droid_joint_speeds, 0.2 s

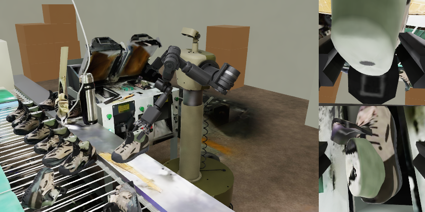R joints 50 -63 27 -108 68 106 21, 44 -855 257, 50 -42 -75, -86 -17 -48, 77. L joints -35 103 50 -110 112 -56 -154, 476 211 158, 68 15 -72, -34 93 -13, 48. Camera 863 1675 897, -32 -88 -34, -94 34 0

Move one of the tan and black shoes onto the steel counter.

[0.00, 0.00, 0.00, 0.00, 0.00, 0.00, 0.00, 0.00, 0.00, 0.00, 0.01, 0.02, -0.01, 0.02, 0.01, 0.93]
